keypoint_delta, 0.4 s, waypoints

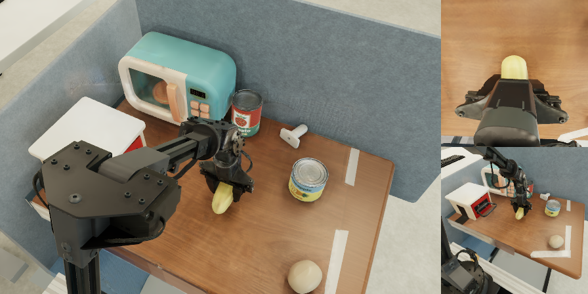R 10 561 342, -1 100 -1, 92 0 -39, 33. Camera 596, 0 78 62, 100 0 0

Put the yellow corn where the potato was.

R507493486532500489471500513
